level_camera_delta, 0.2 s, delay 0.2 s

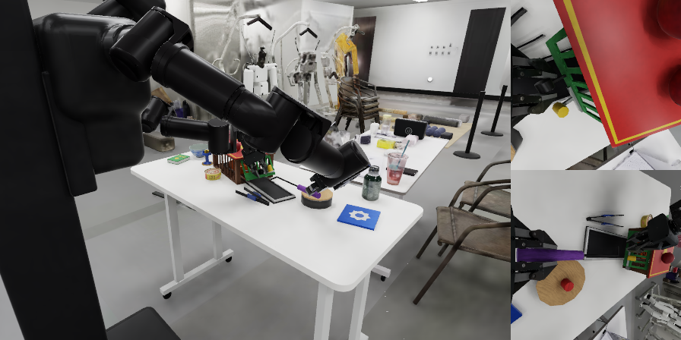R 196 451 974, -26 70 67, 85 -17 50, 20. L 23 471 1199, 34 89 29, 91 -39 12, 25. Camera 542, 0 36 93, 100 0 0

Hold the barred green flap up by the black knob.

R500500500500500500480 L505450496501501499493
